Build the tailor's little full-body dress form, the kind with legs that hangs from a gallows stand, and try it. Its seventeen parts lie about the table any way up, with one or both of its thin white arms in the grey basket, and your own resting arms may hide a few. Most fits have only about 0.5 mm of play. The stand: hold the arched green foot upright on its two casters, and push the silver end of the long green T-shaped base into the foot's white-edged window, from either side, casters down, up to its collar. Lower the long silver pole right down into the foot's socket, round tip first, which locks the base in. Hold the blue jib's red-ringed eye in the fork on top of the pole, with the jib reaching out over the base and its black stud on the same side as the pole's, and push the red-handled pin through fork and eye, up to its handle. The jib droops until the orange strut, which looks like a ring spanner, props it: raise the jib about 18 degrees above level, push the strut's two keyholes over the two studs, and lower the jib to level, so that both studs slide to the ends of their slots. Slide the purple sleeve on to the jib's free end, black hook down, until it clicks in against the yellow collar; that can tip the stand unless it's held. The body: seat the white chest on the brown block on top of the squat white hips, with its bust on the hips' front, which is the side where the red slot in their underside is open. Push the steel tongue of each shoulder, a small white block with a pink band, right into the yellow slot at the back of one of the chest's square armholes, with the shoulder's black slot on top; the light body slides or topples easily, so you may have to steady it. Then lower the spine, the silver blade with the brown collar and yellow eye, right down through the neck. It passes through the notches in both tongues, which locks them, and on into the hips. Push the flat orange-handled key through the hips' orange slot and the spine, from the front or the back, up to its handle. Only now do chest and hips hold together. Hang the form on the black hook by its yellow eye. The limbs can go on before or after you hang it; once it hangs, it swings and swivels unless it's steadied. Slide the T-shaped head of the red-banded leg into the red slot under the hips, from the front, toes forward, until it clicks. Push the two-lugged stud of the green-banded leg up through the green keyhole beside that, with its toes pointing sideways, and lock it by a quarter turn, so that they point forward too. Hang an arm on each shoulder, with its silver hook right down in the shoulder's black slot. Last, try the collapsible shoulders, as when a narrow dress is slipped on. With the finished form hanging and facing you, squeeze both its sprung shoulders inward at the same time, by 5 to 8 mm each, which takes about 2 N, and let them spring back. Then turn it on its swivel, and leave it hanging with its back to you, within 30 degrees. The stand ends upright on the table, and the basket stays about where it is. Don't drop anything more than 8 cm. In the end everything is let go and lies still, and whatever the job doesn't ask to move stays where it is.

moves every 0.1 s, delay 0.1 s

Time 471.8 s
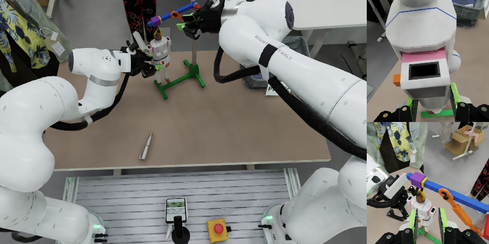C564 R500667422424546545549497587034e605639292 L476725428573553543549502413048e404642301

L500500499499511500490
L497500500498514500490
L497500501498515501490
L500500499498515501490
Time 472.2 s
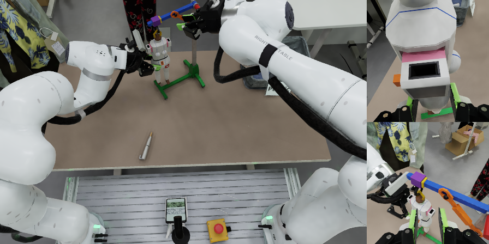C564 R500667422424546545549497587034e605639292 L476725427580554527532502405048e403644305

L499500501498514500490
L499500501499513500490
L499500501499512500490
L499500501499509500490
